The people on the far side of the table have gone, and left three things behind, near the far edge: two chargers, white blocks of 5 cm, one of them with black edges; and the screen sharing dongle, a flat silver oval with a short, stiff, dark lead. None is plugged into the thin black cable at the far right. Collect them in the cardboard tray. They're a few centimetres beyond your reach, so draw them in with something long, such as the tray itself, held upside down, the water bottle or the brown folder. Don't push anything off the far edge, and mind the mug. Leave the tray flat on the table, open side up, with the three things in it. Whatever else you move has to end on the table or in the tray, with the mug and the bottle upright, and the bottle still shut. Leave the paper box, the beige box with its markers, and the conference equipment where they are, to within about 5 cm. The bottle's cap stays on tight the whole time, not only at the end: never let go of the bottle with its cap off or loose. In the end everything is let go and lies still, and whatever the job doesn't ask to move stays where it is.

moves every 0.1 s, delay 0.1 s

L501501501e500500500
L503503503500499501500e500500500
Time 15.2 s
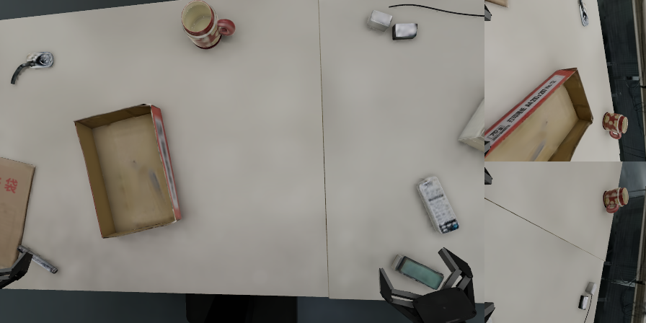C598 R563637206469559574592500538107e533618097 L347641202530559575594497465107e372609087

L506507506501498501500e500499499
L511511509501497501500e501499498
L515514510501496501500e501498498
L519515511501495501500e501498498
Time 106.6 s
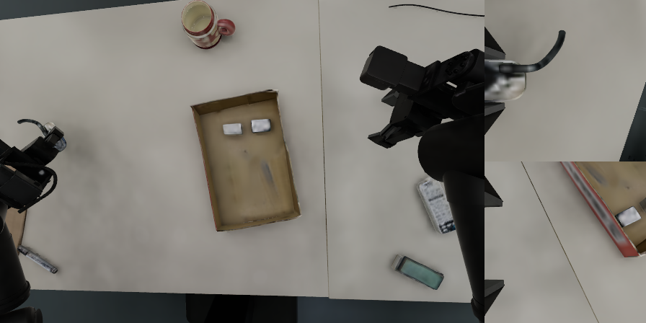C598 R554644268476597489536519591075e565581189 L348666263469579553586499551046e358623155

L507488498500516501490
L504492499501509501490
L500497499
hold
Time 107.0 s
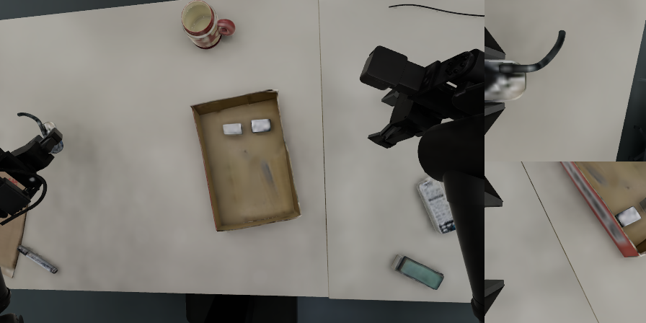C598 R554644268476597489536519591075e565581189 L350662263478579557593500536046e352619153

hold
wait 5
L506500502500501499490e501500503
L523502506500505498490e504502507
L547505511500511497490e509504512
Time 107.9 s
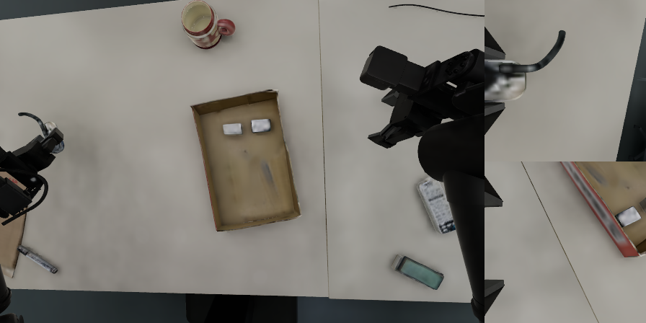C598 R554644268476597489536519591075e565581189 L352662264479579558594499535046e353619154

L571506514500517496490e514505517
L592504514501522495490e517505522
L608501511502527495490e521504525
L619498503502530496490e524503528
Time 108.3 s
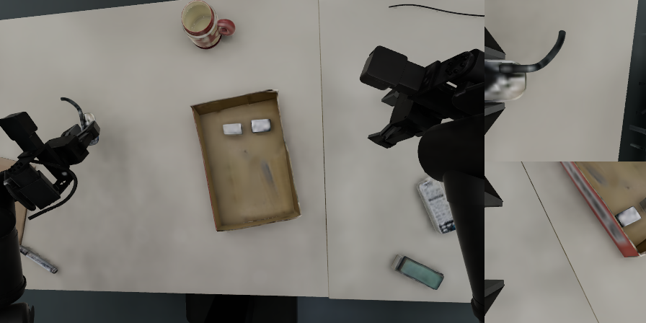C598 R554644268476597489536519591075e565581189 L382664270499579561599493510046e358620161

L626493494502532496490e526501531
L628490483503534497490e527498533
L623489472503536499490e528495533
L614491462503536501490e528493532
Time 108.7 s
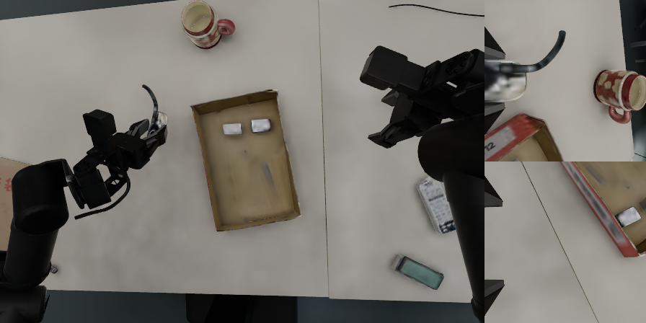C598 R554644268476597489536519591075e565581189 L439662266535576555590489458046e369620174

L600492456503534502490e527490530
L585496450503532504490e525489527
L568499450503529505490e523488524
L552502454503525506490e520488521
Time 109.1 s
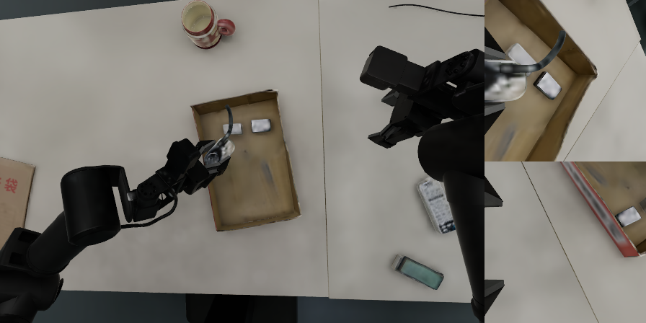C598 R554644268476597489536519591075e565581189 L471660250552576540567493426046e378617184

L536504462502520506490e516489517
L524504471502515505490e512491512
L513503483501509503490e507495507
L505501493500504501490e503498503
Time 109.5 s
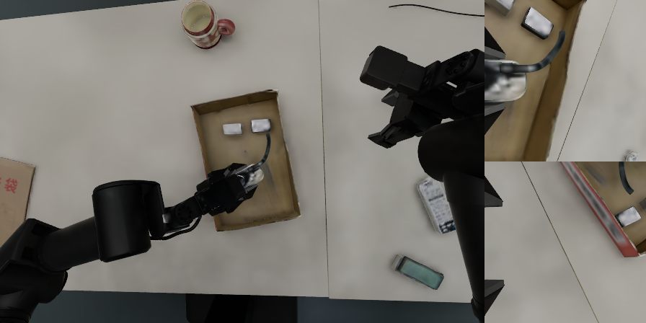C598 R554644268476597489536519591075e565581189 L486662237555579528546499411046e384614191

hold
hold
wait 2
L499506500
L499511500
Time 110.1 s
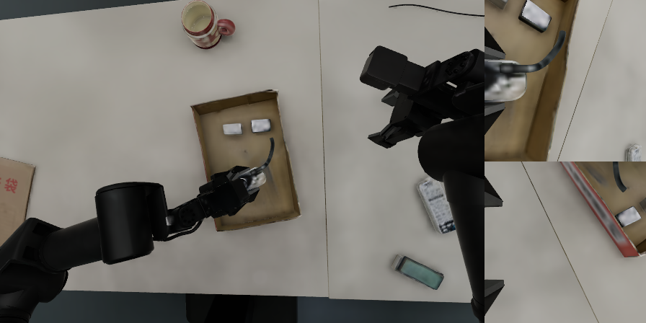C598 R554644268476597489536519591075e565581189 L487662236556579527544499410046e384613191

L498516500
L498517499
L498516499
L499516499
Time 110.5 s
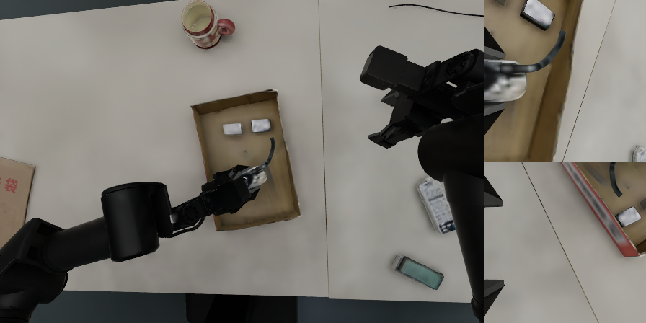C598 R554644268476597489536519591075e565581189 L487667236556579527544500410046e384614190

L499516500
L498517499
L499516499
L498517498
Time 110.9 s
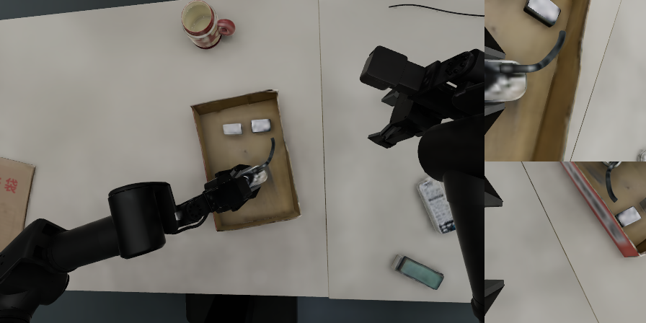C598 R554644268476597489536519591075e565581189 L487672236556579527544500410046e384615189

L499516499
L499516498
L499514499
L500513498
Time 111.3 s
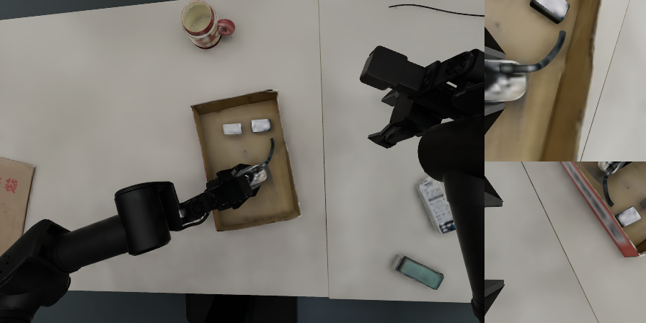C598 R554644268476597489536519591075e565581189 L486678236555579527544500410046e384616188

L500511499
L500510498
L500506499500500500518e500498502
L500503499500500500518e500497503
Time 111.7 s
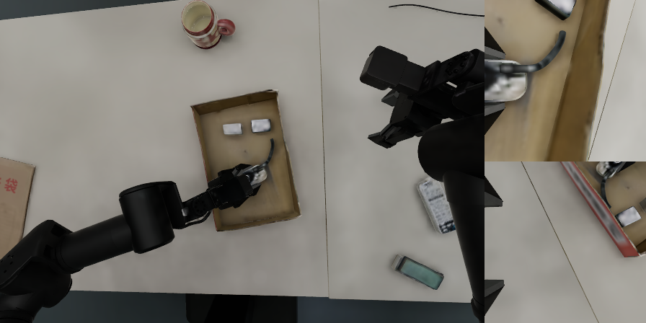C598 R554644268476597489536519591075e565581189 L487681235556579527544499410047e384617188

L499501501500500501516
L498501501500499501505
hold
hold
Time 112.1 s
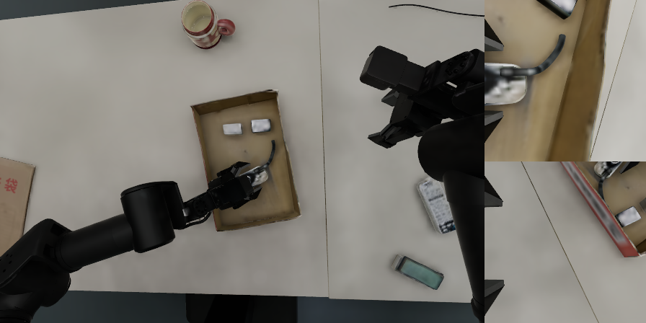C598 R554644268476597489536519591075e565581189 L486682236555579527544500410062e384616188

hold
L500495499
L500489499
L500485501
L499485503
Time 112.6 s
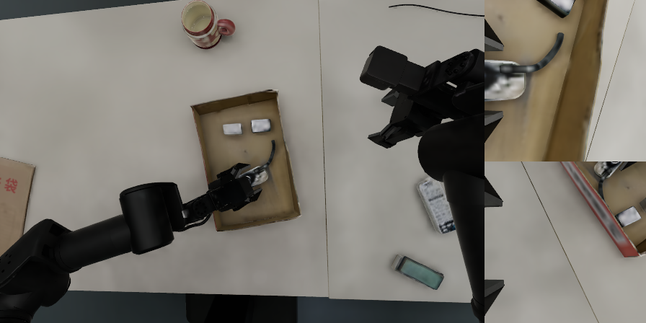C598 R554644268476597489536519591075e565581189 L487679235555579527544499410062e384616189

L499485503
L499485502
L499484502
L499484502
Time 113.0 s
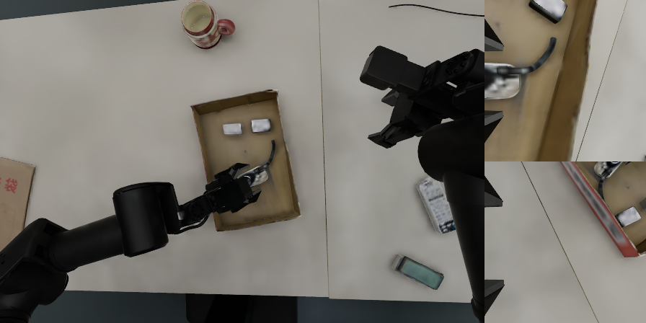C598 R554644268476597489536519591075e565581189 L487674235555579527544499410062e384615190

L499485502
L499485502
L499485502
L500484502
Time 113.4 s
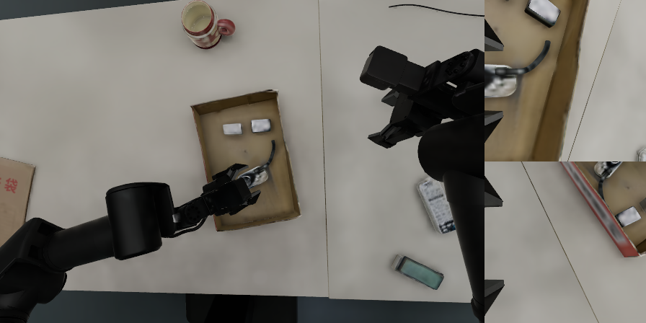C598 R554644268476597489536519591075e565581189 L486668235555579527544499410062e383613191

L500484502501500500512
L501484502501500500512e498493506
L501484501500500499509e498492507
L500485502
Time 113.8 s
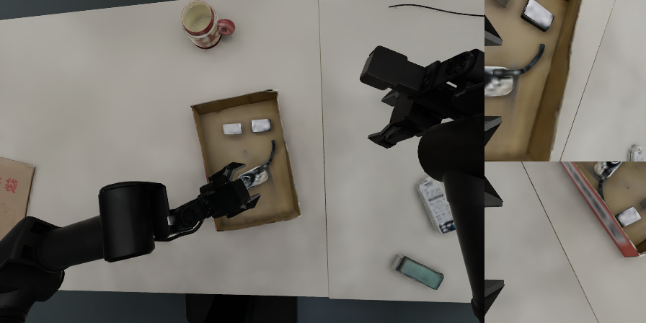C598 R554644268476597489536519591075e565581189 L487661235555579526544499410074e383612192

L498491502
L499496502
hold
hold
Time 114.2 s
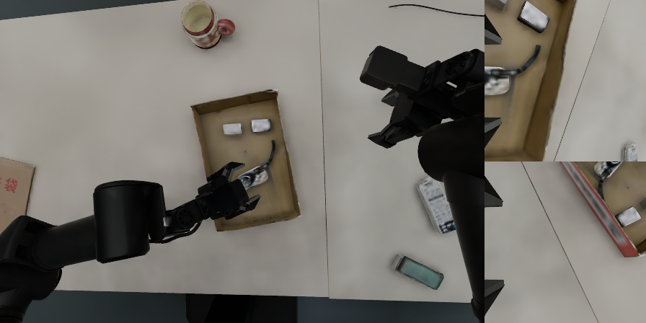C598 R554644268476597489536519591075e565581189 L487659235555579527544499410075e382610193

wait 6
L485501507497498501500e492498500
L449503521488493500500e471493496
L406498536478485497500e446486490
L377484543475479494500e431478482
L375465537477479490500e431472477
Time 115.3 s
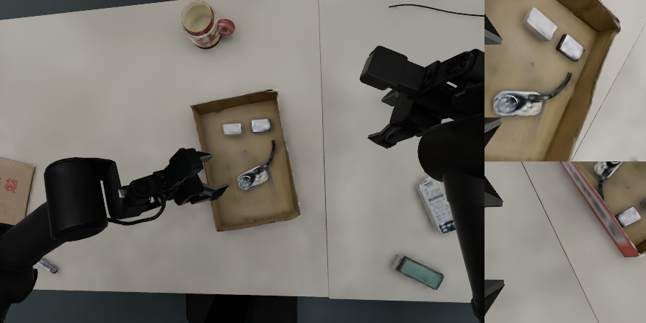C598 R554644268476597489536519591075e565581189 L461658242556582515554478419075e369606190

L394455526483482489500e443472476
L431464515491487492500e464480482
L472484506497494496500e485492491
L495498500
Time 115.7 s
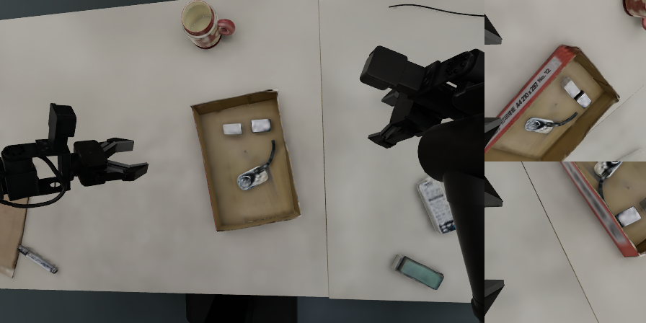C598 R554644268476597489536519591075e565581189 L425644250563576512565456438075e349597182

L501502499
hold
hold
hold
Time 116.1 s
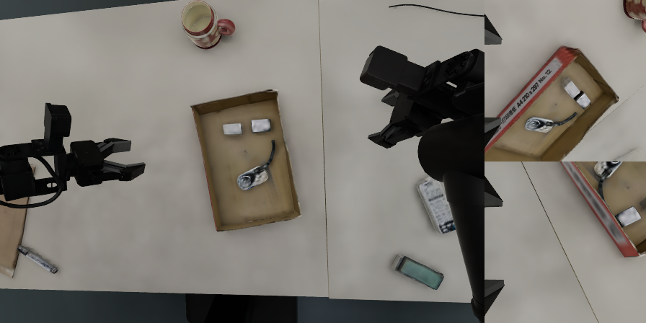C598 R554644268476597489536519591075e565581189 L424644250564576512565455439075e348597181

hold
hold
hold
hold
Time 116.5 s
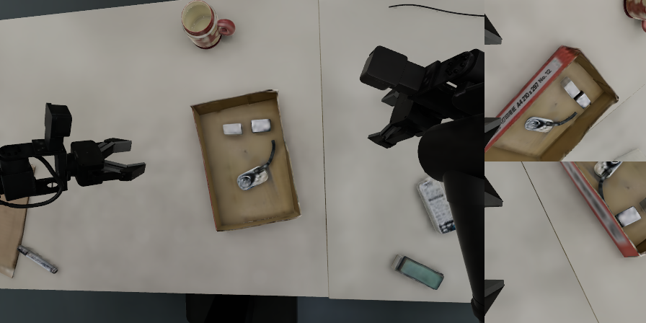C598 R554644268476597489536519591075e565581189 L425644250564576512565455439075e349597181

hold
hold
hold
hold
